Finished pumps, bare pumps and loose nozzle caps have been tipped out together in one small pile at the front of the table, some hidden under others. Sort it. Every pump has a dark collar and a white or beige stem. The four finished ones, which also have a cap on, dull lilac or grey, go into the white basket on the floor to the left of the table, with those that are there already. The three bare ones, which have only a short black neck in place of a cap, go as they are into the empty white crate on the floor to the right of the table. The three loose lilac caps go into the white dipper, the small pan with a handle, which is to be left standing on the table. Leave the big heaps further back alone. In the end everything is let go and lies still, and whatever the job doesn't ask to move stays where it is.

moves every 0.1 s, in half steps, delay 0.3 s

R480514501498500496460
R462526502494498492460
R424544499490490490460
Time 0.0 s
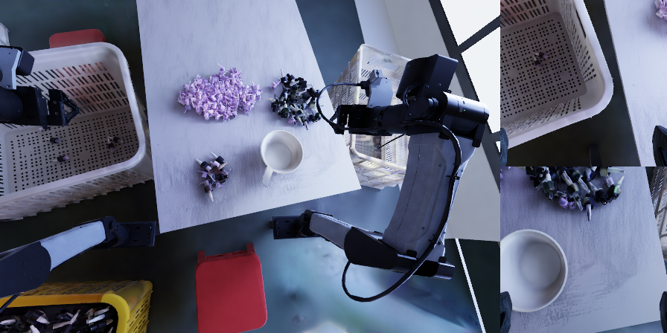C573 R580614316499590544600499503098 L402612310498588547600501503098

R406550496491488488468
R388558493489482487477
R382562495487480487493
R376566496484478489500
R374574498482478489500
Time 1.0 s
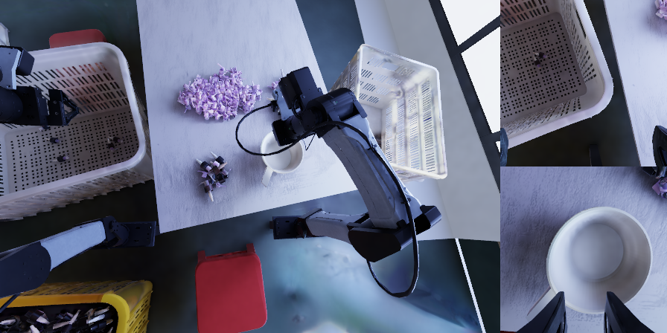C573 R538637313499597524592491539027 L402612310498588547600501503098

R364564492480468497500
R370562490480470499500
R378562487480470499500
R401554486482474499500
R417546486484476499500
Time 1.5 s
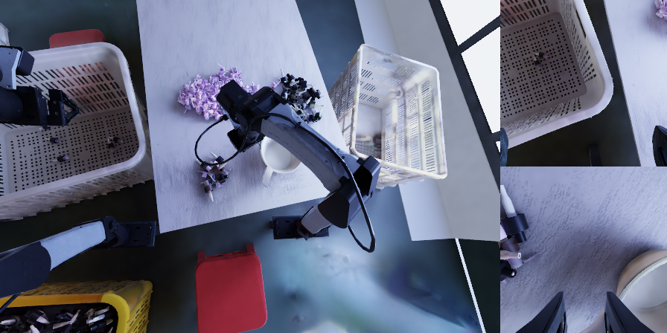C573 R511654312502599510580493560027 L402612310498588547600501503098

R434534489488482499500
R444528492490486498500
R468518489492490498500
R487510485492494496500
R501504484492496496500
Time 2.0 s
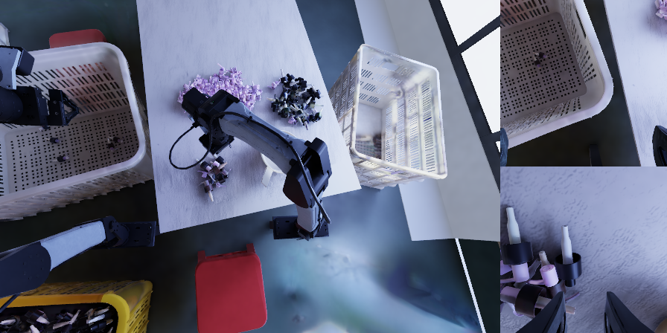C573 R492665312500600503570497571027 L402612310498588547600501503098

R503500488492496496500
R503502488492496496500
R503502488492496496500
R505504488494498496500
R505504488494498496500
R502502492
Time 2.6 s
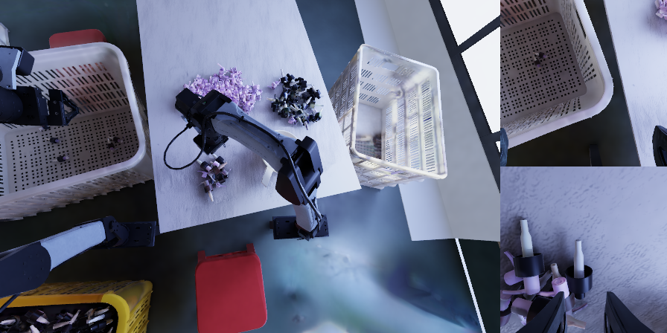C573 R488666312500600502569498573027 L402612310498588547600501503098

hold
hold
hold
hold
hold
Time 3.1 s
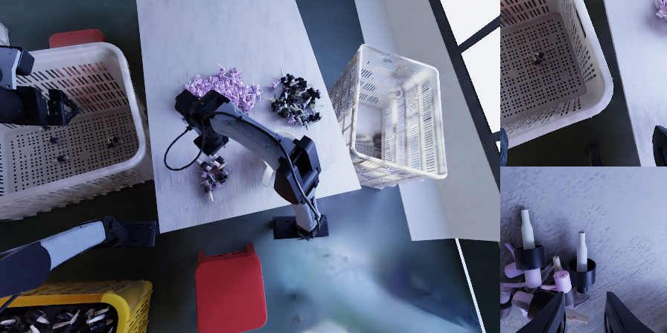C573 R489666310502600499568499574027 L402612310498588547600501503098

R492516506504500504500
R488532509506500506500
R490546508506500506500
R494552502
R494546502504502502500
R494542504
R496538506
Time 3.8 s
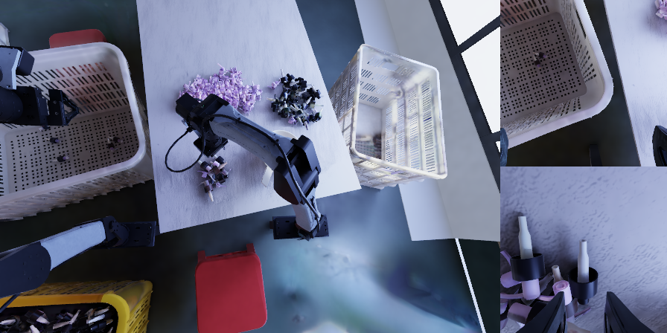C573 R489671310501600500568499574027 L402612310498588547600501503098

R500542502502502500500
R502542502
R502538502
R504536502
R504532502
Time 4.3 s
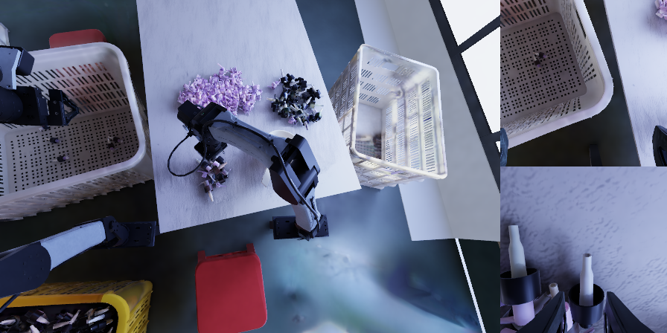C573 R488677310500600500567500574027 L402612310498588547600501503098

R504530500500502498500
R506530500
R506524500
R508518498
R506512500
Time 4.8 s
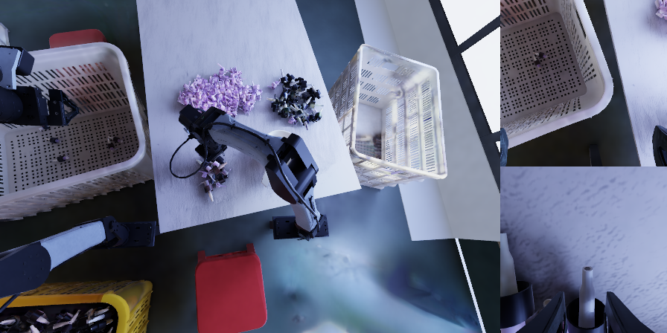C573 R488682310501600500567500574027 L402612310498588547600501503098

R506512500
R506510500
R506510500
R506508500
R504506500
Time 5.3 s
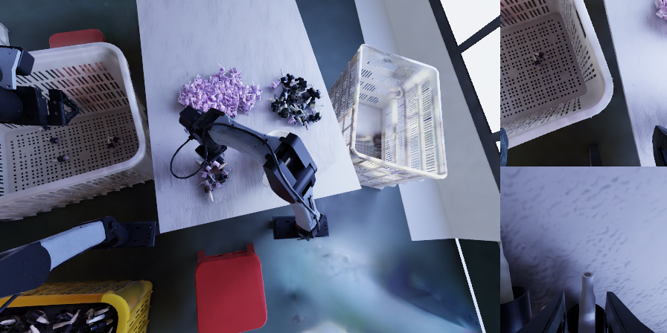C573 R488683310501600500567499574027 L402612310498588547600501503098

hold
hold
hold
hold
R502498502500500500479
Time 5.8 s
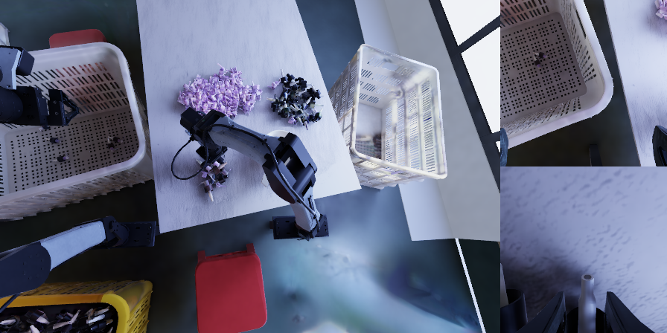C573 R489685310501600500567499574027 L402612310498588547600501503098

R502498502500500500479
R502498500500500500490
hold
hold
hold
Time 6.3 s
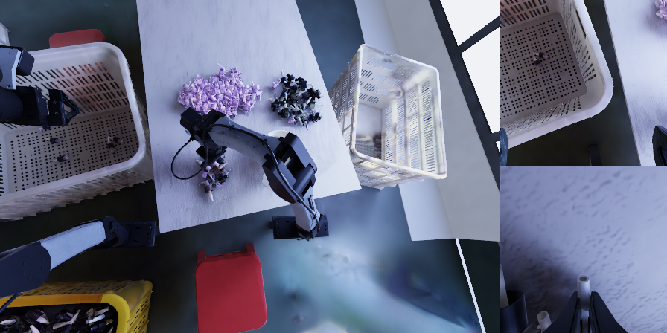C573 R489685310501600500568499574008 L402612310498588547600501503098

R506484496498500498500
R512470491496500494500
R515448489494500494500
R510426492
R508400500500502500500
R512380503504504504500
R545372514508514508500
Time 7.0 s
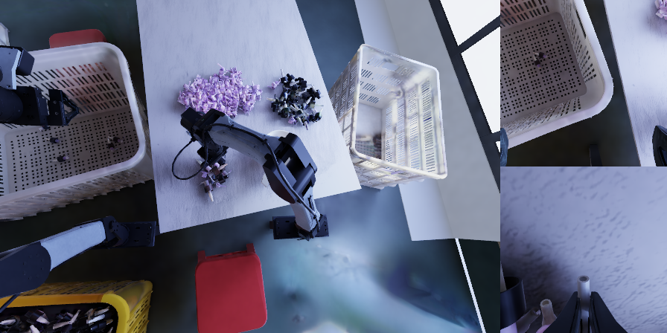C573 R490683308504600497568499574008 L402612310498588547600501503098

R579374528511522513500
R609406533511530513500
R623444529508532508500
R607474517504526504500
R585486514504522504500
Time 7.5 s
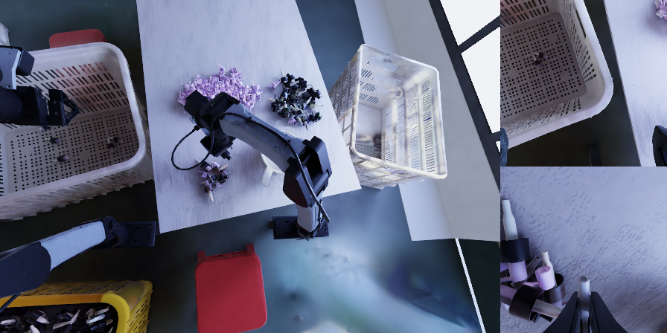C573 R497665312500600501573500569008 L402612310498588547600501503098

R544486510506512504500
R514482507506504506500
R494480506508498506500
R494482506506498506500
R494482504506498504500
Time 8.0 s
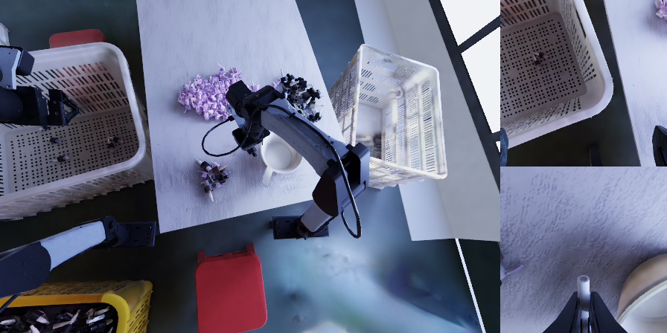C573 R517662315501600500584499554008 L402612310498588547600501503098

R494482504506498504500
R494482504506498504500
R494484504504498504500
R496490502
R496494502
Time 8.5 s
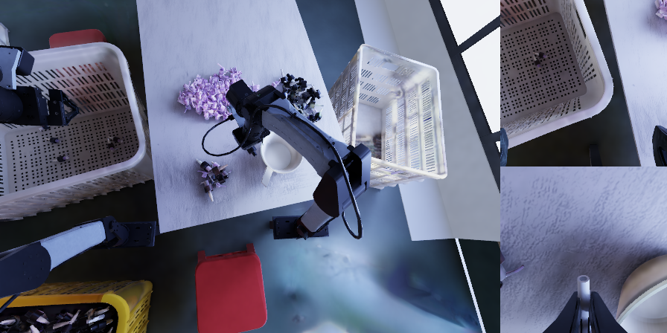C573 R517661315500600501584500554008 L402612310498588547600501503098

R496496502
R496496502
hold
hold
hold
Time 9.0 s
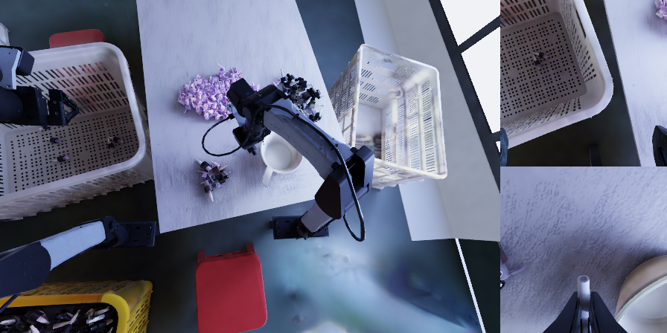C573 R517660315499600503584500555008 L402612310498588547600501503098

hold
R532492501500502496500 L518512499498506504460
R566484505500504494500 L534524496496510506460
R608472511500510492500 L560538491494518510466
R642470514499516488500 L577538485496522510486
R663476515499518486500 L593542482498526510493
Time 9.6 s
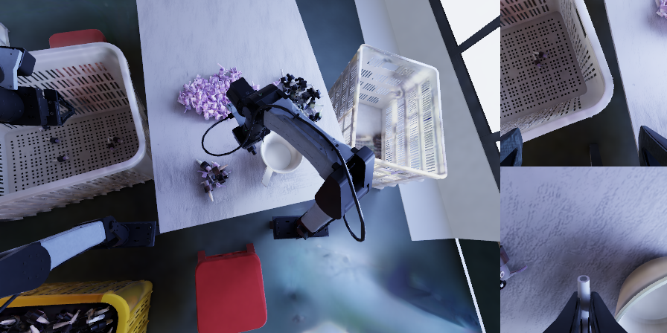C573 R517659316498600503583500555008 L403614310499589545600501501069

R668482513499518484500 L599548482498528510500
R670492514499518484500 L607554483496532508500
R667494515499518486500 L607556485496532506500
R667502515499518486500 L609554487498532504500
R667506515499518488500 L611556487498534504500
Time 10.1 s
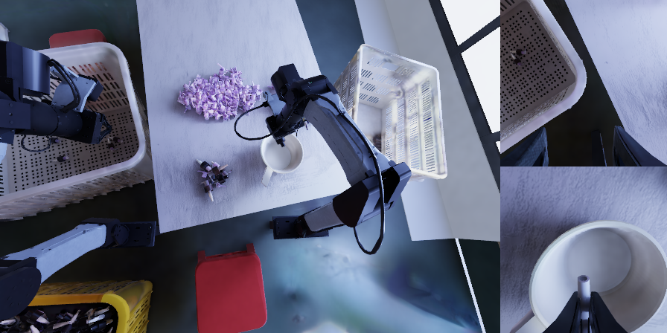C573 R544650322501600508590496543008 L423626306504593537597505476045

R665510517501518488500 L615558489498534502500
R663510521502518490500 L617562489496536502500
R661510529504518490500 L617566489496536500500
R663512535504518490500 L619566489496538500500
R663518537502520492500 L619566487496538498500
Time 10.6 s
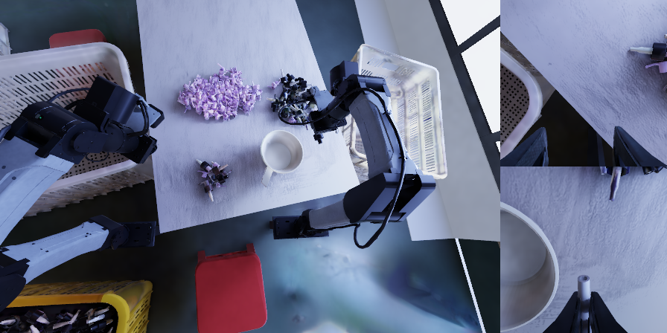C573 R578648326508599509596490525008 L448638301512595529585506448045

R663520535502520492500 L621568485496540498500
R665522535504522492500 L609564483494536496500
R663526533504524494500 L601560482494536496500
R665538533506528494500 L583550484494530496500
R663550533506530496500 L571544485496528496500
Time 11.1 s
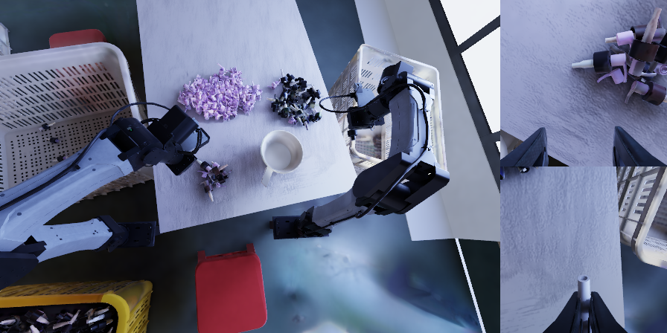C573 R611648332514598512599485507008 L471653297516597520567504426045

R659572533508532496500 L557534487496522498500
R655586535510534498500 L547528486496518498500
R645608532510536498500 L532516491496514498500
R637622534512540501500 L522504495498508498500
R617642529514540503500 L514496499498506496500
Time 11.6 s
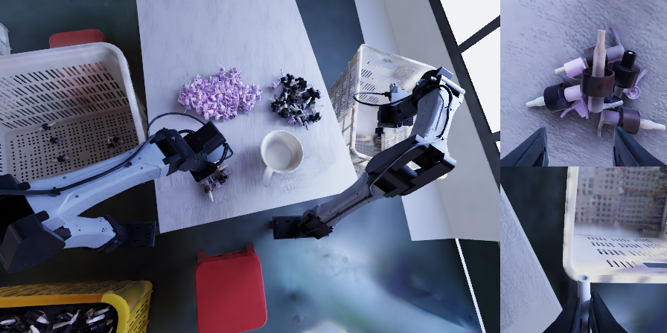C573 R644653338521597515597481486008 L484663294518597514554502416045

R603654527514540503500 L512494499
R579666522514540505500 L512494499
R567672523514538505500 L510494498
R549678518514538505500 L508496498
R536684512512536507500 L504498498
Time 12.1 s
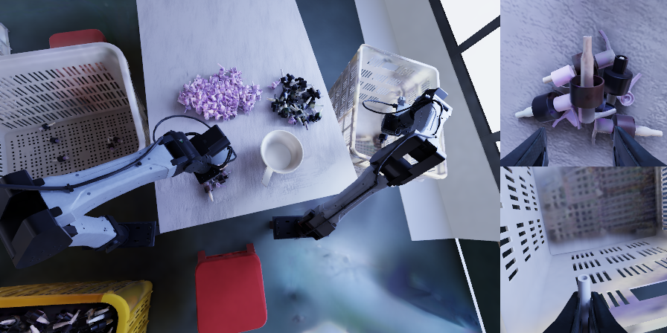C573 R667677342524596514591482464008 L487665293519597512551501414045

R522688505510536506500
R508698496506534510500
R498696490503532512500
R495688484501530512500
R499654488502526508500
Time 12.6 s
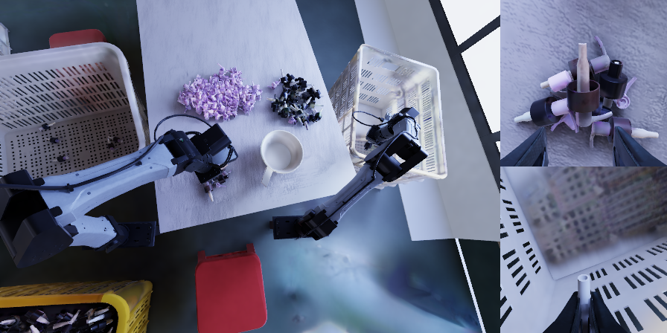C573 R674708344524596513583487446008 L488665293520597511549500413045

R502626492504522506500
R506598494504520504500
R502586490502516504500
R499578488502514504500
R495576484500512506500
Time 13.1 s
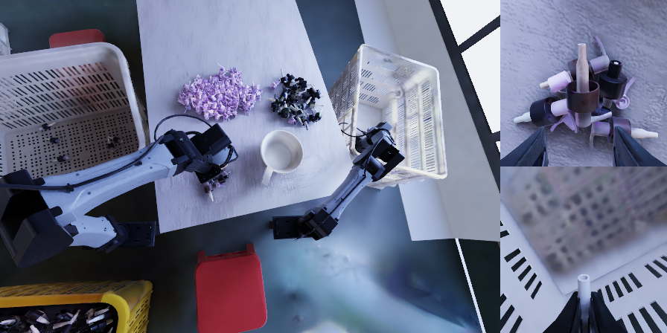C573 R673737343520598509576491436008 L488665293521597511549500413045

R493564482498510506500
R491552480498508506500
R487544475496506508500
R489540475496506508500
R487540475496506508500
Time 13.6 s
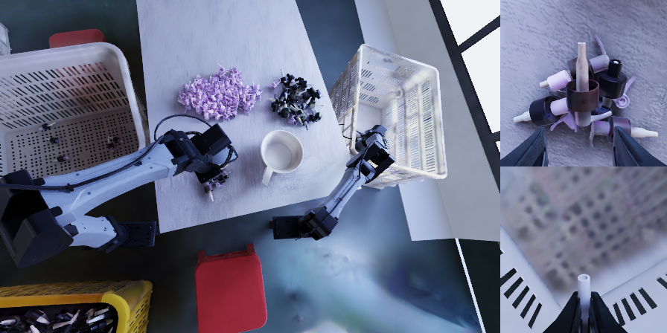C573 R674744345521597511573491432008 L488665293520597511549500413045

R487542475496506508500
R483540477496504508500
R489530481496504506500
R495514488
R500502496
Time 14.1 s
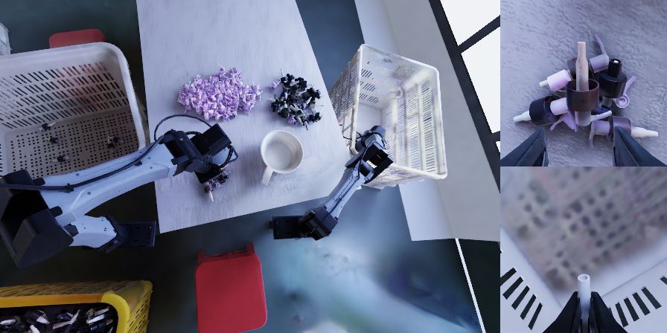C573 R673746344520597510572492431008 L488665293520597511549500413045

hold
hold
hold
R502496502
R502496502
R502496502
R502496502
R502496502
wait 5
R502498502500500498516 L508512504502498498500
R502498502500498498516 L516524509504498498500
R500498500500500500511 L516534509
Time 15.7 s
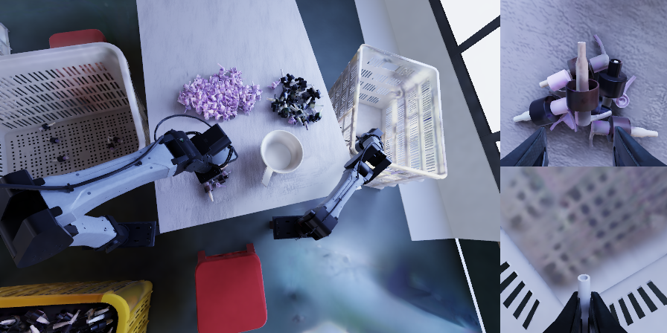C573 R672750342518598508571493430008 L488665293520597511549500413045

L512542507
L506544504
L504542504
L504538506
L502536506
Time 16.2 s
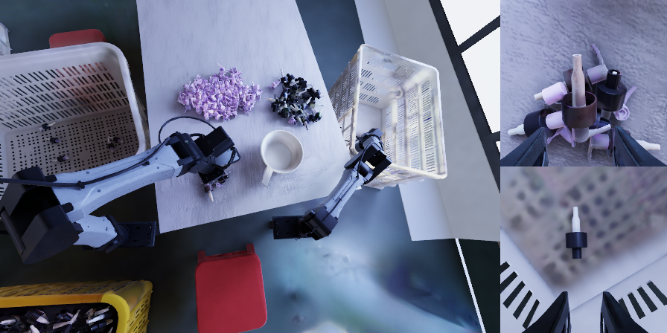C573 R672750342518598508571493430023 L490668293521597511548500412045

L500534506500498502500
R502496502 L500532504
R502496502 L496532504
R502496502 L494530502
R502496502 L492524502
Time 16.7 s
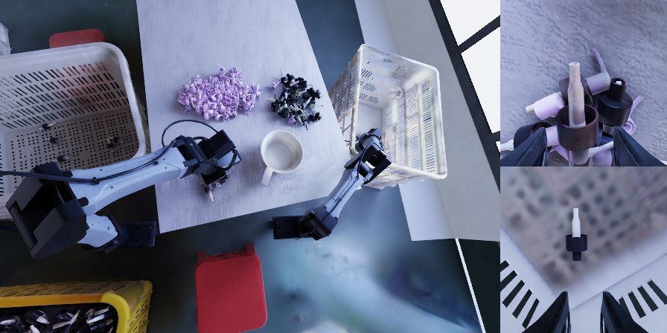C573 R672750341518598508571493430023 L491674294521597511548500412045

R502496502 L492520502
R502496502 L494516502
R502496502 L492514502
R502496502 L492514500
R502496502 L492516500
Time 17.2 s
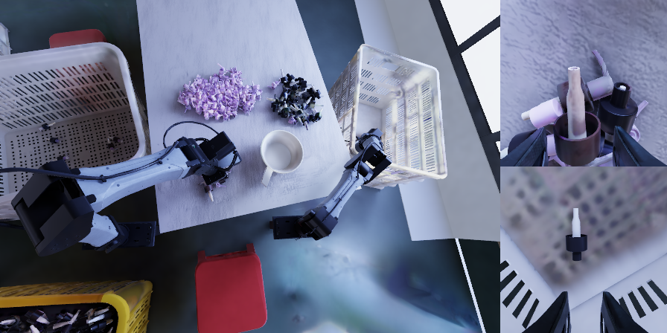C573 R672750341518598508571493430023 L492676294521597511548500412045

R502496502 L492512500
R502496502 L496508502
R502496502
R502496502
R502496502
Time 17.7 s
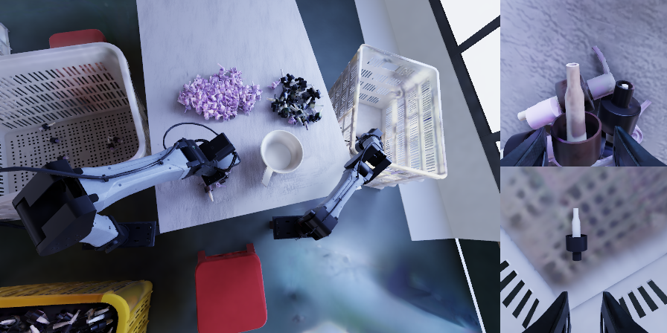C573 R672750341518598508571493430023 L491677293521597511548500413045

R502496502
R502496502
R502496502
R502496502
R502496502
R502498502
R502498502
R502498502
R502496502
R504496502
R504498502
R504498502
hold
R496506496
R496506498
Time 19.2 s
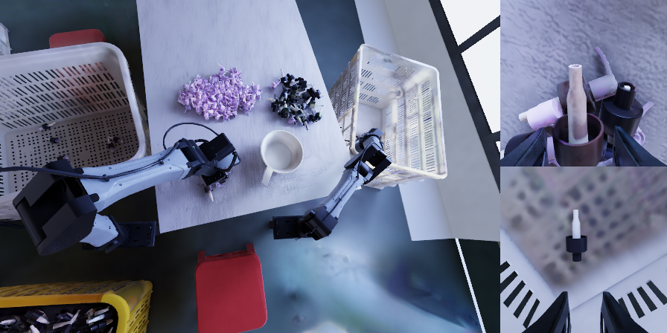C573 R672749342518598508571493430023 L491678294521597512549500413045

R496506496 L498500498500500502475
R496506496 L498500498500500502475
R496506496 L498500500500500502487
R496506498 L498500500498498500492
R496506496 L498500500500498500492
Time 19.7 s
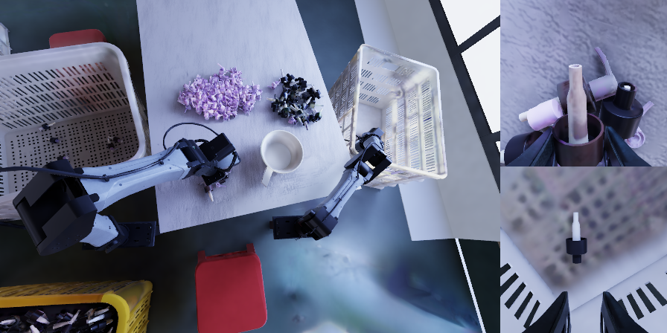C573 R673749342518598509571493430023 L491678294521597512549500413031

R496504496 L498500498500500502492
R496504496 L494488494498500504490
L486478491496500508490
R506494506 L486458491496500508490
R506494506 L490442492496502508490
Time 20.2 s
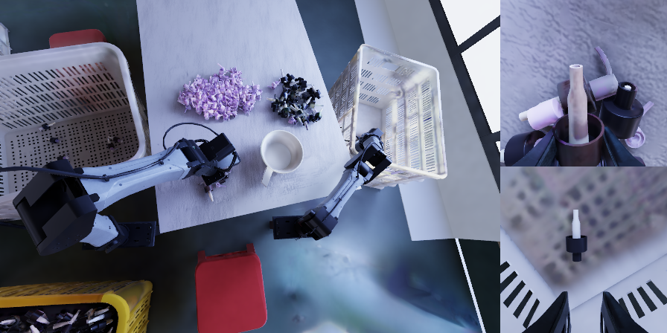C573 R672750341518598508571493430023 L491678294520597512549500413029

R506494506 L488420501498504504490
R506494506 L482408505500508500490
R506494506 L443422519502510500490
R504496504 L410434532504510498490
L388452539504508500490
